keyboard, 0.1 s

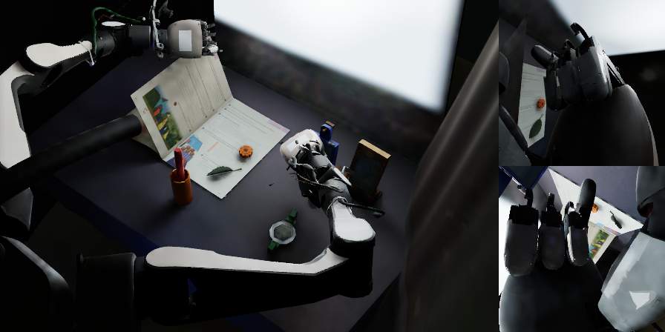R 137 1041 780, -17 99 2, 23 6 -97, 47, tips 21 105 76, 23 34 83, 9 71 10, 26 66 -2, 39 65 -17. L -124 938 1138, 33 91 26, 94 -30 -14, 27, tips 37 -90 76, 35 -33 80, 25 -66 19, 40 -65 2, 52 -63 -12. Camera 1119, 0 79 62, 100 0 0

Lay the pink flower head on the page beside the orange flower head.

R> d6 f3 s1 l1 z7 L> x2
